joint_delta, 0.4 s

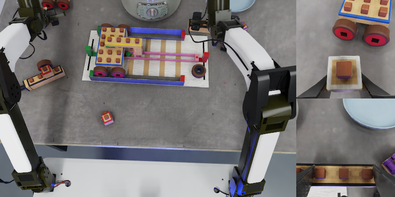R joints 10 120 94 -19 12 14, 566 -234 95, 70 -8 -71, -10 -99 1, 77. L joints 6 128 97 -12 -7 -7, 594 388 61, 68 19 -70, 28 -96 1, 31. Camera -2 -28 795, 35 2 -94, 3 -100 -1

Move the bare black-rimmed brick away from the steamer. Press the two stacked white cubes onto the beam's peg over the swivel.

R520390367533472471459 L500500500500500500469
